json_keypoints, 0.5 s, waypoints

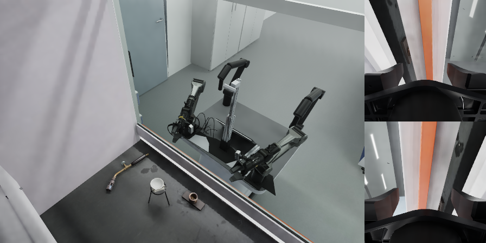R 248 -199 137, 92 35 -17, -15 -8 -99, 85. L 229 223 132, 94 -30 -18, 16 -7 98, 85. Camera 889 480 1155, -53 -50 -69, -69 73 0
{"right": {"points": [137.5, -241.9, 156.6, 255.7, -195.3, 188.7, 240.1, -203.3, 84.8]}, "left": {"points": [116.2, 259.5, 152.9, 237.2, 219.8, 183.4, 220.0, 227.0, 79.9]}}

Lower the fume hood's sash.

{"right": {"points": [137.1, -242.4, 155.5, 255.2, -196.1, 188.5, 240.0, -203.7, 84.1]}, "left": {"points": [117.4, 259.2, 158.6, 237.9, 219.7, 191.8, 222.5, 226.0, 87.7]}}
